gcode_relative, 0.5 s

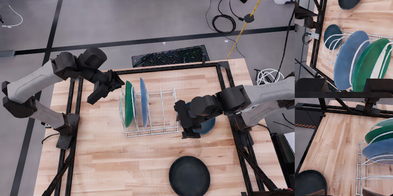R -71 -134 258, -16 72 -67, 98 21 -1, 74. L 119 116 313, -14 -63 -76, -25 77 -59, 19. Camera -298 -56 1028, 43 7 -90, 0 -100 -8

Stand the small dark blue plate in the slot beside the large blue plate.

T2 G91 G1 X0.0 Y0.3 Z0.1 A-0.1 B0.3 C-0.2 S19.2
